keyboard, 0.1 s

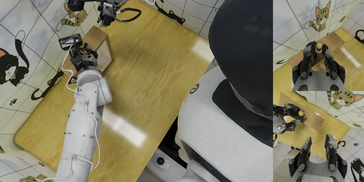R -111 642 411, -37 92 8, 10 -4 99, 45. L -205 725 341, -31 43 85, 94 0 34, 17. Camera 1023, 0 97 23, 100 0 0

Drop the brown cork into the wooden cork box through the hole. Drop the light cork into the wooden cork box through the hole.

R> x1 L> f1 x17
